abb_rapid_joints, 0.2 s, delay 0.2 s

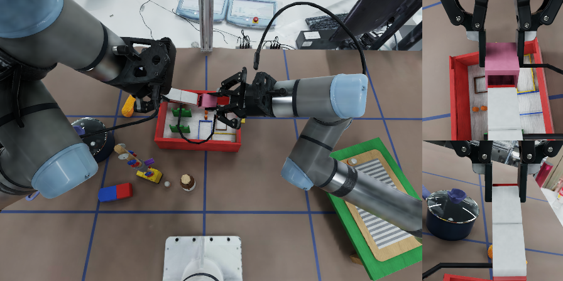R joints 39 -61 105 -33 111 -5, 472 -27 333, 29 80 -53, 94 -13 32, 35. L joints -44 -133 -121 -79 -113 32, 470 87 379, 28 -29 -92, -94 13 -32, 28. Camera 188 -20 788, 36 -1 -93, 0 -100 1
T_ROB_R: MoveAbsJ [38.9,-61.5,104.8,-32.9,110.7,-5.1], vmax, fine, tool0;
T_ROB_R: g_MoveTo 34.9;
T_ROB_L: MoveAbsJ [-43.5,-133.1,-121.0,-78.6,-112.6,32.2], vmax, fine, tool0;
T_ROB_L: g_MoveTo 28.2;

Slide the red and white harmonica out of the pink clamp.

T_ROB_R: MoveAbsJ [46.7,-69.3,105.0,-25.5,111.0,-5.3], vmax, fine, tool0;
T_ROB_R: g_MoveTo 0.0;
T_ROB_L: MoveAbsJ [-43.5,-133.0,-121.0,-78.7,-112.5,32.4], vmax, fine, tool0;
T_ROB_L: g_MoveTo 0.0;
